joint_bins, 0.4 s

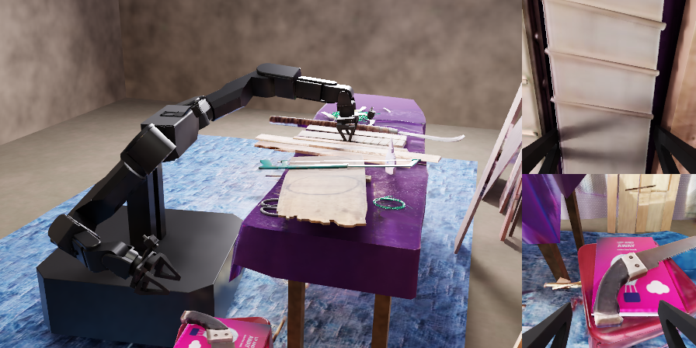R joints -137 165 114 -111 -53 43 33, 260 -502 -143, 93 -7 -37, -8 -100 1, 74. L joints 111 -45 -117 64 109 8 -78, 683 385 21, 14 -1 -99, -11 -99 -1, 79. Torso joints 340. Base. Camera 739 -1790 661, -17 92 -34, 98 18 0

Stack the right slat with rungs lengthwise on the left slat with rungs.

128 128 128 128 128 128 128 190 128 128 128 128 128 128 128 75 128 128 128 128
